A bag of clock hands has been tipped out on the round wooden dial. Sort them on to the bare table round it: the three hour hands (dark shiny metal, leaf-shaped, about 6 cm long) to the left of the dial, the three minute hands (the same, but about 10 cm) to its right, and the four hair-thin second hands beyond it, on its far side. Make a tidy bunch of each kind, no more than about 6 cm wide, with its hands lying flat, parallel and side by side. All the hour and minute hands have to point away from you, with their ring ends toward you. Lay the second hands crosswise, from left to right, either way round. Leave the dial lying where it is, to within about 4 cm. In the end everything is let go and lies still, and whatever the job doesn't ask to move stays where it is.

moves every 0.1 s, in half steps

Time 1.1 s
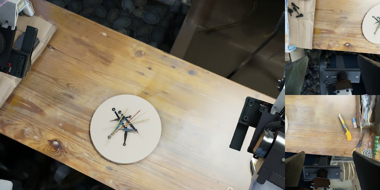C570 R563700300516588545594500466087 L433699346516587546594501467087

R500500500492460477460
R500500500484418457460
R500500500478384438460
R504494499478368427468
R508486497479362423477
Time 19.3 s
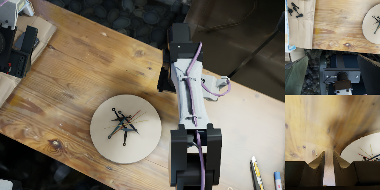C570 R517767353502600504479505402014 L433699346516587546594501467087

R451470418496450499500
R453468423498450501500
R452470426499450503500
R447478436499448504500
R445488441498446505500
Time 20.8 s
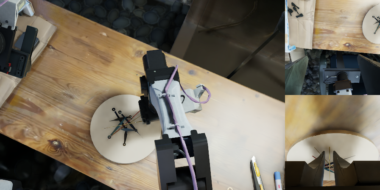C570 R506775334502600497520497402014 L433699346516587546594501467087

R498502494500498506500
R499504496500498506500
R498510494499498504500
R499512492
R500512489
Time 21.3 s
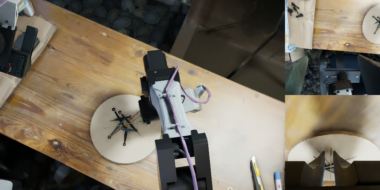C570 R506775335501600499521499402015 L433699346516587546594501467087

R500512489
R500510489
R500510489
R500510489
R500510489
R500510489
R500510489
R500510489
R500510489
R500510489
R500510489
R500510489
R500508489
R500506489
R500506489497498503491
R500506489497498503491
R500506489
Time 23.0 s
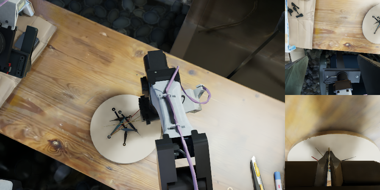C570 R506775335500600499521499402002 L433699346516587546594501467087

R501506491
R501506491
R501506491
R501490496503498501500
R500476500506498500500
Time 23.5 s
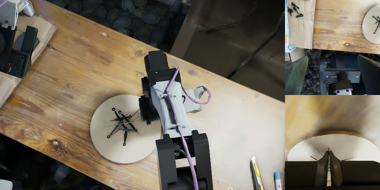C570 R506775335500600499521499402002 L433699346516587546594501467087

R500464500509498501500
R500452500509498501500
R499442509511514502500
R497432520514530503500
R496438518514528503500
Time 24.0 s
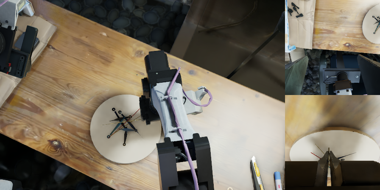C570 R506773335499600500515500401002 L433699346516587546594501467087

R497448516511520502500
R498456513511510502500
R498460511509506501500
R497460510509504501500
R497460510509502501500
